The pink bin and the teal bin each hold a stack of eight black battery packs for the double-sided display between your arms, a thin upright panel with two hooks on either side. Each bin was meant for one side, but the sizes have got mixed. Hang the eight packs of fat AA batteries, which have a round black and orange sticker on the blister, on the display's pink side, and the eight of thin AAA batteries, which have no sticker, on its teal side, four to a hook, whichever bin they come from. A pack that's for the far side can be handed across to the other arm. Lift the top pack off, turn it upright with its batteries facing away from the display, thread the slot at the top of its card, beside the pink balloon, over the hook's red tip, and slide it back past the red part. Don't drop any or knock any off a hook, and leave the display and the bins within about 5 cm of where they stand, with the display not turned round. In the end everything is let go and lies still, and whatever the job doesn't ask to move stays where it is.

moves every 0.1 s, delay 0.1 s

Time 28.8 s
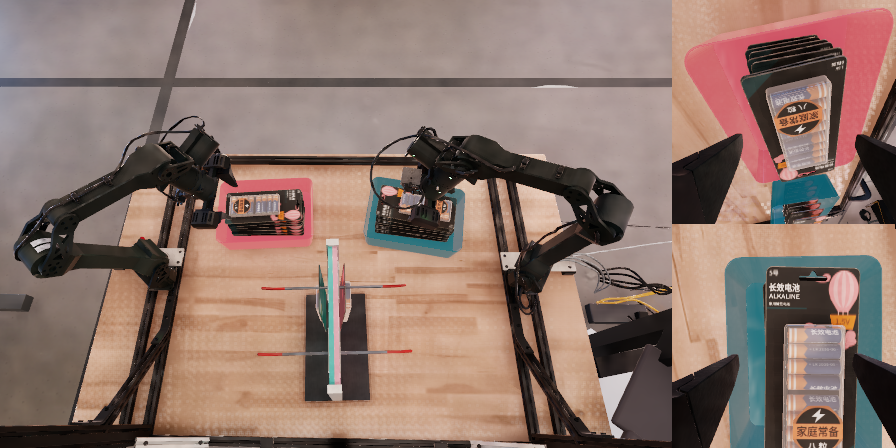C564 R542723369469595507519499598079 L431725373538592510512485598079

R502501504499500497500 L497501504496496500500
R501500503 L497501503497497500500
R501500503500500498500 L498501503497497501500
R502501503 L498501503496496501500
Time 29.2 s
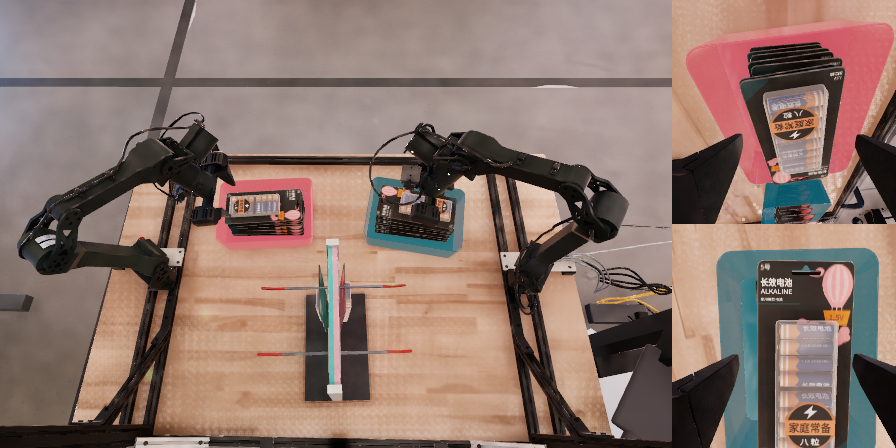C564 R543724371472596506520500598079 L430725375537593507507490599079

R502501504499501498500 L497502503495496501500
R501501504499501498500 L497502503495496500500
R502501504499500497500 L497502503495496501500
R502501505 L497501503496496501500
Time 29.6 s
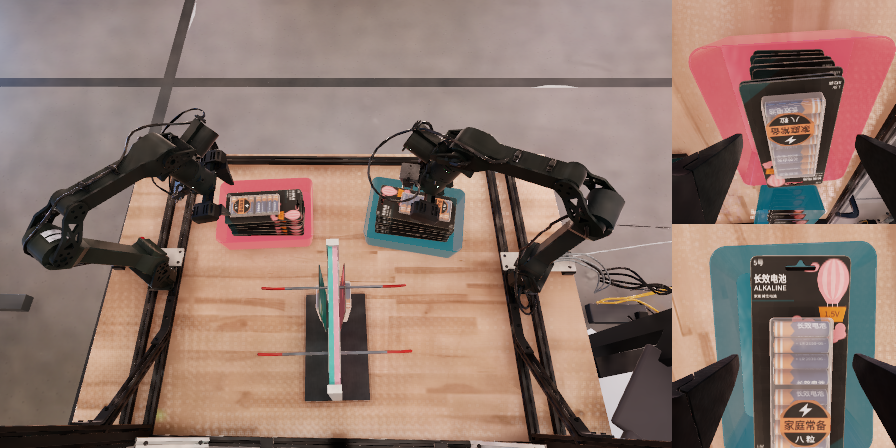C564 R543724372475597505521500598079 L429726376536593503502496600079

R502501505500500498500 L497501503496496501500
R500500502 L498501502498497500500
hold
hold
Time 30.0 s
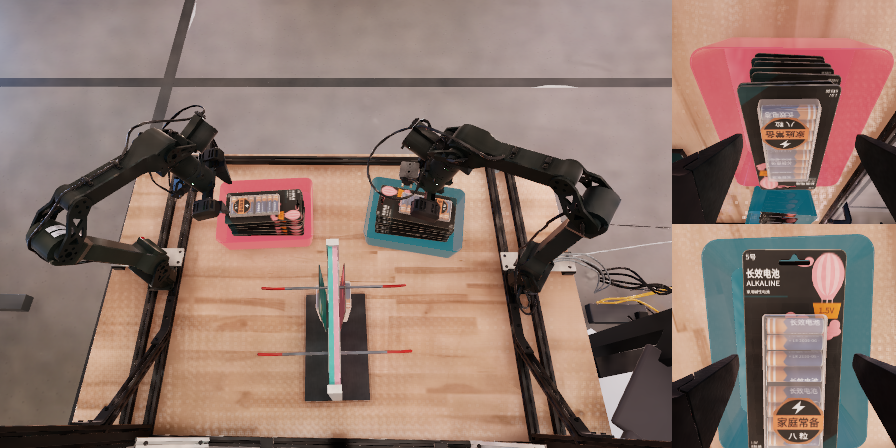C564 R544725373478597504520500598079 L428726377535594501497500600079

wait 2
R498505501500501500500 L501505499
R497510503501502501500 L503510499
R497512502 L504512499500499499500
R496512502 L503513499
